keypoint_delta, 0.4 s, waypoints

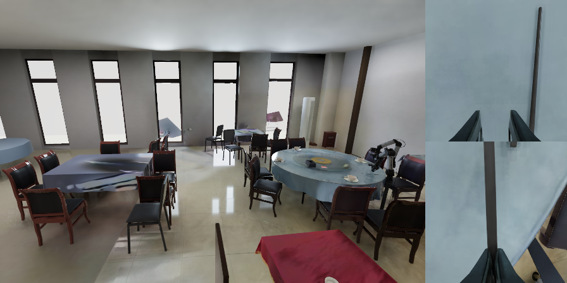R 2849 1195 3264, -2 99 14, 96 -1 27, 6. L 2510 1228 2863, -34 94 7, 18 0 98, 23. Camera 1235, 0 25 97, 100 0 0

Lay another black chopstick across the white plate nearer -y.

R513477619503499506492500500 L597509533509505482507500492
